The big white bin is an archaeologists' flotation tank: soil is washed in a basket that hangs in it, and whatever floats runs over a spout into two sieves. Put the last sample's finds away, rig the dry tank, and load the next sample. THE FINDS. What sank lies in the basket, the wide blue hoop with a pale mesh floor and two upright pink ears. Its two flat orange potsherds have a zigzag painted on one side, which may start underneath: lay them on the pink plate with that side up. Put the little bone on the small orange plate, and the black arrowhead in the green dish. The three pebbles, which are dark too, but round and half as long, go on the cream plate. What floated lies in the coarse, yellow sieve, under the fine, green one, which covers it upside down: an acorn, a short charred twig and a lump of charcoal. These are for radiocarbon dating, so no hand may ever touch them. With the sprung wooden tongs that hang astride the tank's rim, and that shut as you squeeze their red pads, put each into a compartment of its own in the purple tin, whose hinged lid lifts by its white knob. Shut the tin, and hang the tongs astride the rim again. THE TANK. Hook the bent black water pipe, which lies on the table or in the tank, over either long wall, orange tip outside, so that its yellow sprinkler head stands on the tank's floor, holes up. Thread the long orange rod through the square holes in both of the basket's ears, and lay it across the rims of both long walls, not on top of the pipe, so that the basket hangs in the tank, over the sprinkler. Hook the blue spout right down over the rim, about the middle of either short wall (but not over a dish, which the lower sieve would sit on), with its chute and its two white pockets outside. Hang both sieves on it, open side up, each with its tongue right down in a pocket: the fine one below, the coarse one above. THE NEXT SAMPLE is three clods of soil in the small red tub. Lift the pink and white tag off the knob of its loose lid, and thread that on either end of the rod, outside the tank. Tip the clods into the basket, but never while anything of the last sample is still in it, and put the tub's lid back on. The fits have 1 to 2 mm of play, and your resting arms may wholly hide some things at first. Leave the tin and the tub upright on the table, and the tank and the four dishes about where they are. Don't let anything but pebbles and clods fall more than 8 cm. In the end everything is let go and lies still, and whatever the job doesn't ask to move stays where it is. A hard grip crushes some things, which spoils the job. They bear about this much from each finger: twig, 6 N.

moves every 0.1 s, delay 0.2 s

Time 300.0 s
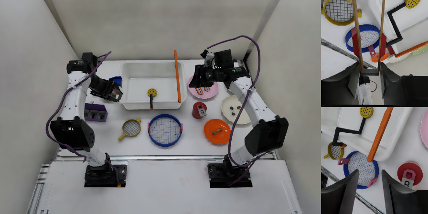C559 R542678391443566549582541540039 L454682374530594518532472591032

L523497507478481487500
L518497503481484489500
L514499502482486490500
L512500500484488491500
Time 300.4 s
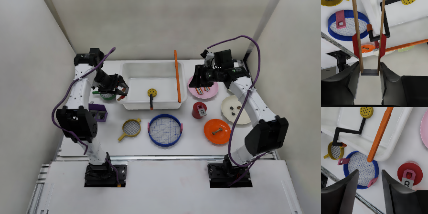C559 R542678391443566549582541540039 L461681381539591511513483598032

L511500499485489492500
L510500499486491493500
L507498496488493495500
L505500494490495496500
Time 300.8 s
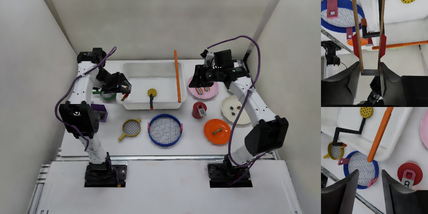C559 R542678391443566549582541540039 L464682384545589507502492600032

L504503492491496497500
L503504491491497497500
L503506491491497498500
L502509490492498498500
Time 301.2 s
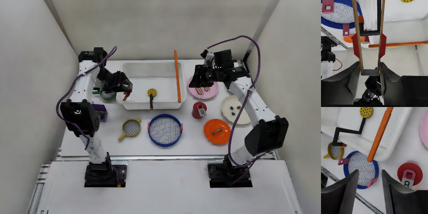C559 R542678391443566549582541540039 L465682386547588506498494600032

L502509490492498499500
L502508490492498499500
L501504490493498499500
L501503490493498499500
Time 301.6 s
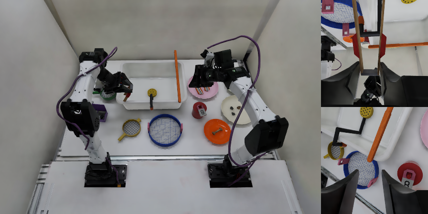C559 R542678391443566549582541540039 L465684386548588505497496600032

L501503490493499499500
L501504489493499499500
L501503489493499499500
L501503491494499499500
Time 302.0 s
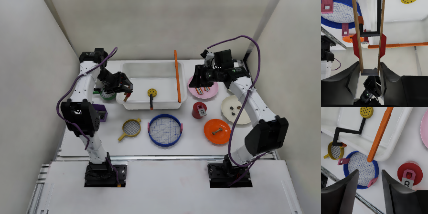C559 R542678391443566549582541540039 L465684386548588505497496600032

L500500493496499499500
L500500496
L500500498
hold
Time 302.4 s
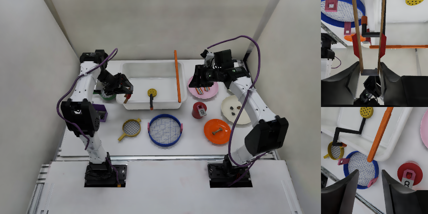C559 R542678391443566549582541540039 L466685384548588502496500600032

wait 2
L499501501501501501500
L499503502
L499513503502501501500
L499522503503501502500
L498530503504501502500
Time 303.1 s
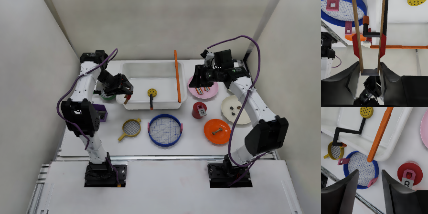C559 R542678391443566549582541540039 L466685383549587500496502600032

L498527507508501501500
L498524507510501501500
L498523507510502502500
L498523508509501502500
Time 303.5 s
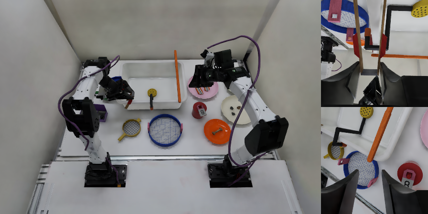C559 R542678391443566549582541540039 L466696383549587498496504600032

L498521508509501502500
L498516507508501502500
L497512507508501502500
L497509507507501502500
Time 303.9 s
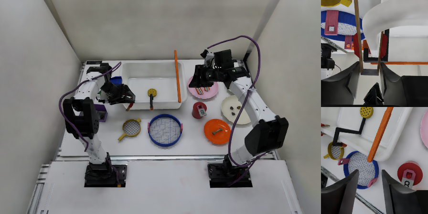C559 R542678391443566549582541540039 L466704383549587501496501600032

L497508506507501502500
L497507505506501502500
L497506505506501502500
L497504504506501502500
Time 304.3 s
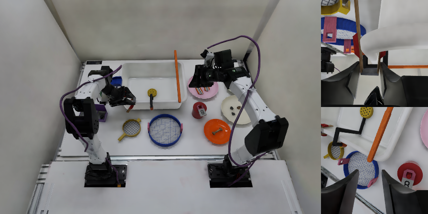C559 R542678391443566549582541540039 L466708383549587503496499600032

L497504504506501502500
L497505504506501502500
L497502504505501502500
L497500504505501502500
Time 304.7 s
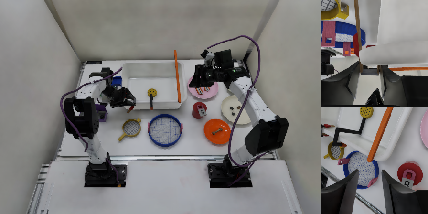C559 R542678391443566549582541540039 L466711383549587504496498600032

L496499504505501502500
L496499504505501502500
L497499504505501502500
L496499504504501502500
